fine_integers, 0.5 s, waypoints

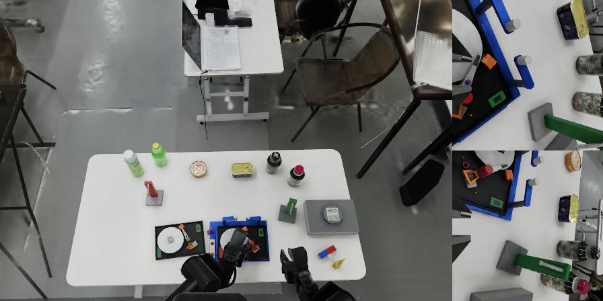R 371 -261 136, 75 18 -64, 24 -97 1, 18. L 420 -98 98, 64 -31 -71, -42 -91 1, 26. Camera 70 -49 1437, 49 2 -87, 3 -100 0
37122,-26093,13591,-27394,-3389,-12878,1821,41969,-9763,9802,26848,-5870,11113,2564

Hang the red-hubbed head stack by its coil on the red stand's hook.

36892,-29373,14217,-27441,-3356,-12851,1730,42635,-13790,9333,26820,-6280,11071,2556
